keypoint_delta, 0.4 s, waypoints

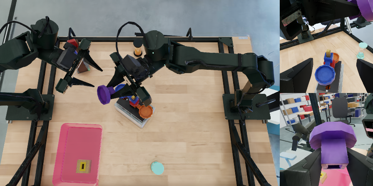R -91 558 182, -82 14 -55, -54 13 83, 26. L -150 600 249, 86 37 -36, -42 10 -90, 55. Camera 932, -1 95 31, 100 1 0

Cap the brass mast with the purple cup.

R501498498485503523513497480 L506490491490495485506417452
